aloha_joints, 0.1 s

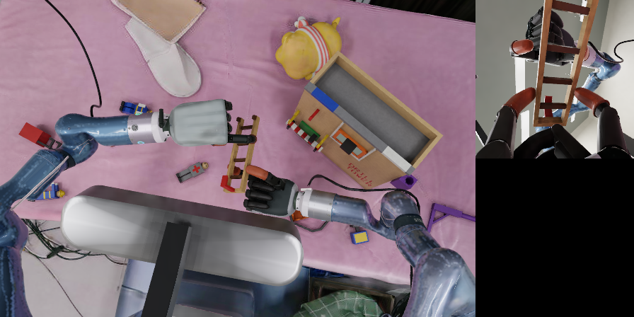R joints 59 -79 2 -64 38 -63 39, 366 -14 254, 9 74 67, 4 67 -75, 47, tips 29 97 122, 23 136 141, 4 69 73, -14 77 67, -32 79 67. L joints -47 -98 -58 -49 -6 -66 132, 418 5 273, 12 -60 -79, 9 -78 62, 57, tips -16 85 129, -3 134 152, 7 71 81, 25 77 72, 45 80 77. Camera 228 -36 1111, 18 4 -98, 20 -98 0
[-0.812, -1.708, -1.016, -0.853, -0.100, -1.158, 2.309, 0.58, -0.016, 0.085, 0.129, -0.003, 0.134, 0.152, 0.007, 0.071, 0.081, 0.025, 0.077, 0.072, 0.045, 0.080, 0.077, 1.027, -1.387, 0.034, -1.109, 0.671, -1.092, 0.674, 0.45, 0.029, 0.097, 0.122, 0.023, 0.136, 0.141, 0.004, 0.069, 0.073, -0.014, 0.077, 0.067, -0.032, 0.079, 0.067]

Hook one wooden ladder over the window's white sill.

[-0.787, -1.667, -1.023, -0.904, -0.105, -1.143, 2.289, 0.65, -0.016, 0.085, 0.129, -0.003, 0.134, 0.152, 0.007, 0.071, 0.081, 0.025, 0.077, 0.072, 0.045, 0.080, 0.077, 1.027, -1.387, 0.034, -1.109, 0.670, -1.092, 0.674, 0.00, 0.029, 0.097, 0.122, 0.023, 0.136, 0.141, 0.004, 0.069, 0.073, -0.014, 0.077, 0.067, -0.032, 0.079, 0.067]
